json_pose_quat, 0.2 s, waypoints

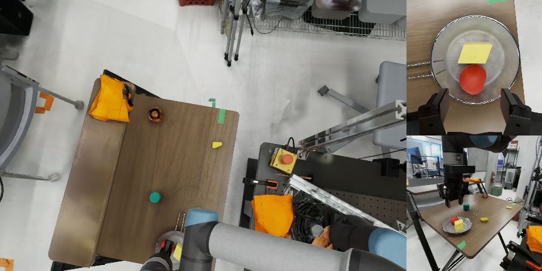R 609 177 124, -1 0 -100, 14 99 0, 50. Camera 537 -76 1025, 4 -17 -98, -98 -21 0
{"arm": {"position": [0.609, 0.177, 0.124], "rotation": [0.005, -0.071, -0.997, 0.001], "gripper": 0.050}}

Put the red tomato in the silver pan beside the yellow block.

{"arm": {"position": [0.612, 0.177, 0.134], "rotation": [0.002, -0.072, -0.997, 0.001], "gripper": 0.051}}
